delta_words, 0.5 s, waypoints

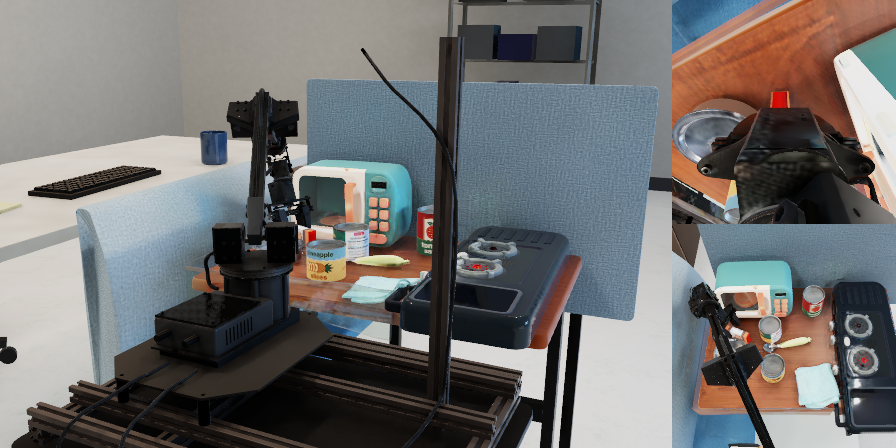R -80 343 1311, 23 94 -25, 77 -1 63, 35. Camera 384, 0 25 97, 100 0 0

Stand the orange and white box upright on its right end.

R down 4 away 1 tipaway 0 close 23
